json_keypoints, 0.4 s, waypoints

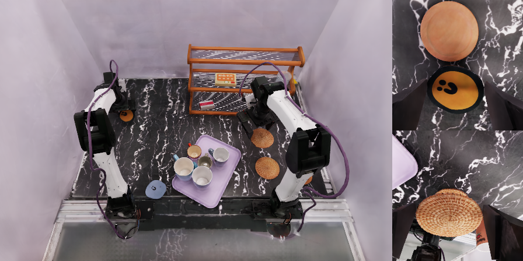R 305 -241 135, 11 6 -99, 44 -90 -1, 88. L 478 388 65, 46 7 -89, 14 -99 -1, 81. Camera -185 0 942, 52 3 -85, 0 -100 -3
{"right": {"points": [291.6, -248.5, 253.6, 280.9, -192.5, 135.0, 328.6, -289.4, 134.1]}, "left": {"points": [423.3, 379.6, 171.1, 485.2, 338.4, 64.3, 471.6, 438.1, 65.4]}}

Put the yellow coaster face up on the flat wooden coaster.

{"right": {"points": [274.1, -311.0, 267.3, 279.0, -255.8, 148.9, 302.9, -356.4, 148.2]}, "left": {"points": [449.9, 392.7, 170.4, 518.3, 354.9, 67.3, 501.4, 450.1, 66.6]}}
